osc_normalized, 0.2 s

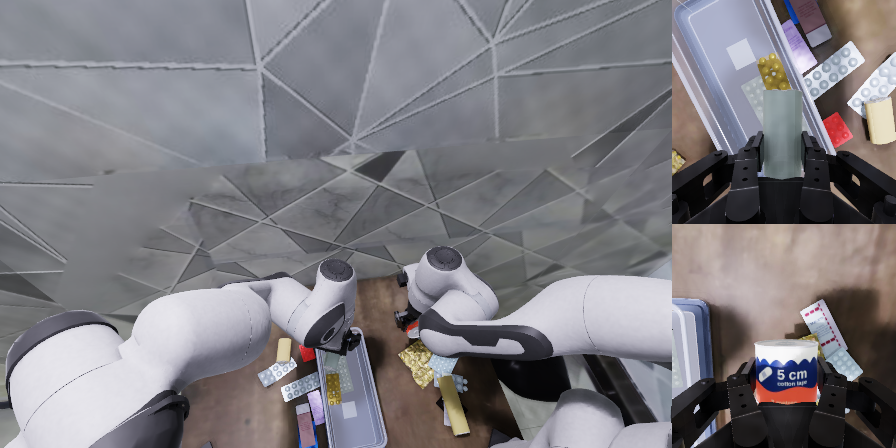R 343 -174 151, 0 0 -100, 19 -98 0, 51. L 290 49 140, -13 1 -99, 29 96 -3, 31. Camera -42 72 1067, 63 -4 -77, -4 -100 1

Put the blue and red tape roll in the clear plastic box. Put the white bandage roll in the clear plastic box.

[0.000, 0.000, 0.000, 0.000, 0.000, 0.000, 0.74, 0.025, -0.037, -0.121, 0.016, -0.012, -0.078, 0.99]
